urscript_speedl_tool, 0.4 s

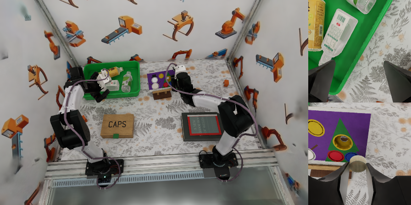R 110 817 647, -21 40 90, 97 -3 24, 29. L -327 800 582, 43 70 57, 54 31 -78, 87. Camera 950, -2 85 52, 100 2 0

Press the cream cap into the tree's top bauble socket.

speedl(in_tool([-0.051, -0.053, 0.040, 0.04, 0.04, -0.05]), a=5) # right
rq_move(192) # right
speedl(in_tool([0.000, 0.000, 0.000, 0.00, 0.00, 0.00]), a=5) # left
rq_move(22) # left
